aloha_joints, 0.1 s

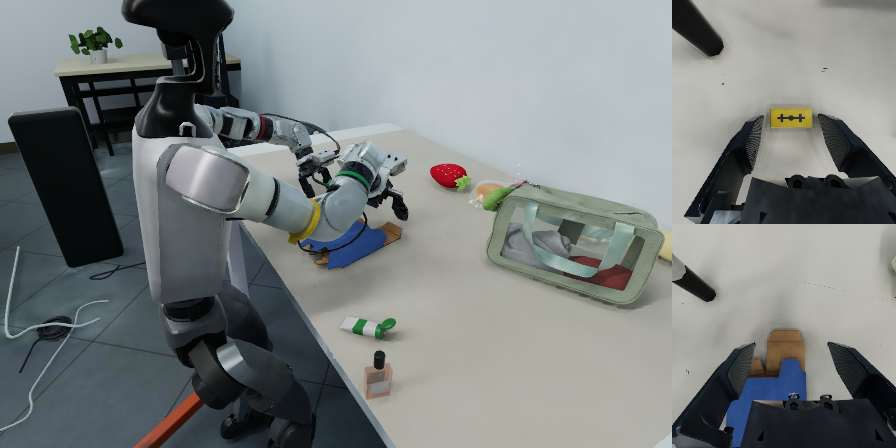R joints -67 -9 24 23 83 65 -61, 392 6 66, 59 14 -79, 25 -97 1, 83. L joints -58 61 -65 50 -37 -8 -66, 334 233 15, 16 -54 -82, -95 -31 1, 60. Camera -60 -638 483, 38 77 -50, 90 -45 0
[-1.019, 1.064, -1.133, 0.869, -0.652, -0.133, -1.158, 0.73, -1.177, -0.160, 0.419, 0.406, 1.450, 1.137, -1.058, 1.00]

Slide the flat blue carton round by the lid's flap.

[-1.022, 1.079, -1.133, 0.848, -0.659, -0.122, -1.161, 0.73, -1.180, -0.156, 0.440, 0.432, 1.416, 1.113, -1.010, 1.00]
